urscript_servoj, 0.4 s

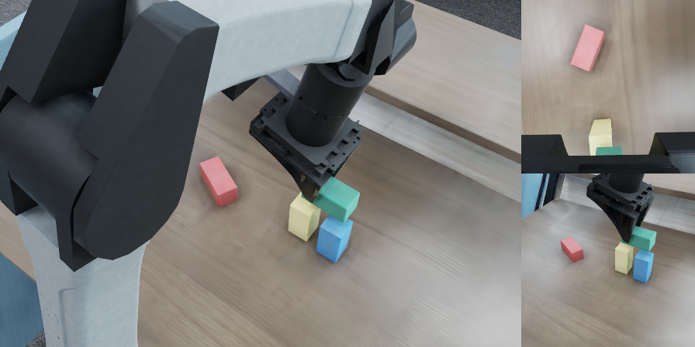R joints -5 106 83 -68 -15 -92, 339 -30 92, 1 26 -97, 100 -6 0, 27. Camera 8 -182 594, 49 35 -80, 58 -81 0
servoj([-0.0921, 1.8448, 1.4497, -1.1829, -0.2586, -1.6079])
rq_move(163)

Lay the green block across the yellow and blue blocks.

servoj([-0.0929, 1.8478, 1.4126, -1.1673, -0.2674, -1.6363])
rq_move(255)
